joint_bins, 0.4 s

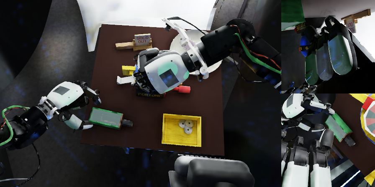R joints 0 -74 79 66 -77 148, 429 22 200, 18 14 -97, 70 -71 3, 67, tips 43 117 71, 46 26 77, 21 76 6, 35 74 -10, 48 73 -25. L joints 80 -44 50 -8 -64 27, 324 188 49, -20 -84 -50, 97 -23 0, 58, tips 30 -112 75, 31 -28 78, 20 -73 13, 36 -71 1, 49 -73 -16. Camera 131 19 767, 35 3 -94, 7 -100 0

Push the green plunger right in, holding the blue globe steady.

122 128 135 135 130 119 197 128 128 128 128 128 128 128 128 128 128 128 128 128 128 128 128 128 128 128 128 128 171 128 128 128 128 128 128 128 128 128 128 128 128 128 128 128
